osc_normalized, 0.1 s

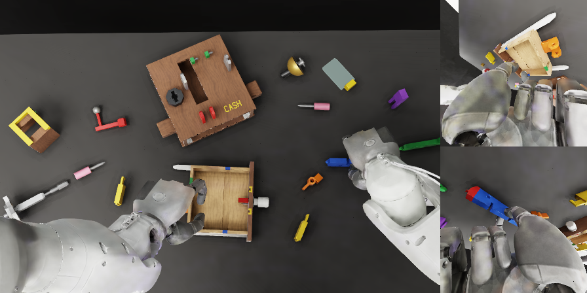R 432 -297 27, -1 -13 -99, -98 17 -2, 8, tips -44 -83 190, -41 -98 189, -23 -75 100, -5 -78 94, 15 -85 83. L 364 18 84, -7 -38 -92, 100 -6 -5, 15, tips -39 85 193, -38 107 192, -17 77 102, 2 78 96, 21 80 84. Camera 260 -6 1026, 23 -3 -97, -11 -99 0

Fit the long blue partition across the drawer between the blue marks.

[-0.004, 0.006, 0.079, 0.000, 0.000, 0.000, 1.00, 0.000, 0.000, 0.000, 0.000, 0.000, 0.000, 0.000, 0.000, 0.000, 0.000, 0.000, 0.000, 0.000, 0.000, 0.000, 0.000, 0.000, 0.000, 0.000, 0.000, 0.000, 0.65, 0.000, 0.000, 0.000, 0.000, 0.000, 0.000, 0.000, 0.000, 0.000, 0.000, 0.000, 0.000, 0.000, 0.000, 0.000]
